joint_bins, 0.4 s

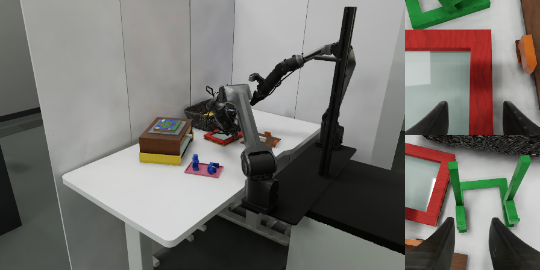R joints 14 82 -49 -5 26 7, 351 -237 163, 56 10 -82, 18 -98 0, 28. L joints -35 136 -102 -39 44 87, 372 -99 35, -2 -60 -80, -100 5 -1, 41. Camera -441 1112 636, 59 -71 -38, -77 -64 1

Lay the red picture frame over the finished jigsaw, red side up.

128 128 128 128 128 128 71 128 128 128 128 128 128 102
